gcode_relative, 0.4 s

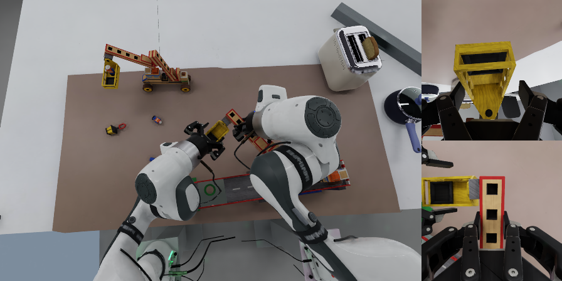R 520 24 311, 27 23 -93, 66 -75 0, 32. L 512 111 260, 55 -50 -67, 73 68 9, 74. Camera 324 140 934, 23 -2 -97, -5 -100 1

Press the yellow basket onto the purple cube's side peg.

T1 G91 G1 X-3.9 Y3.5 Z-2.2 A-0.5 B0.8 C1.1 S0.0
T2 G91 G1 X-18.5 Y25.1 Z40.5 A0.9 B0.4 C-0.3 S73.0
